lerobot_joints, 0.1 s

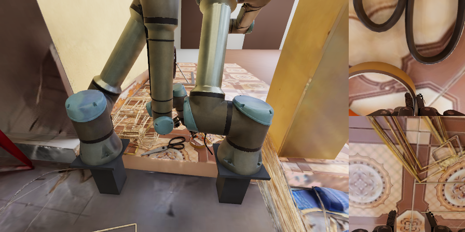R joints 80 -64 80 -126 -87 -8, 759 -245 342, 33 0 -94, 1 100 0, 35. L joints 15 -53 144 -203 -85 -13, 264 -116 23, 18 -31 -93, 87 50 0, 5. Camera -411 -57 531, 87 7 -50, 8 -100 0
{"right_j1.pos": 80.3, "right_j2.pos": -64.3, "right_j3.pos": 80.0, "right_j4.pos": -125.8, "right_j5.pos": -87.2, "right_j6.pos": -8.1, "right_grip.pos": 40, "left_j1.pos": 15.2, "left_j2.pos": -52.8, "left_j3.pos": 144.4, "left_j4.pos": -202.5, "left_j5.pos": -85.1, "left_j6.pos": -13.3, "left_grip.pos": 6}

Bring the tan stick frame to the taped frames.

{"right_j1.pos": 80.8, "right_j2.pos": -63.8, "right_j3.pos": 79.8, "right_j4.pos": -126.2, "right_j5.pos": -87.4, "right_j6.pos": -7.6, "right_grip.pos": 40, "left_j1.pos": 15.3, "left_j2.pos": -60.8, "left_j3.pos": 145.1, "left_j4.pos": -195.2, "left_j5.pos": -85.1, "left_j6.pos": -13.1, "left_grip.pos": 0}
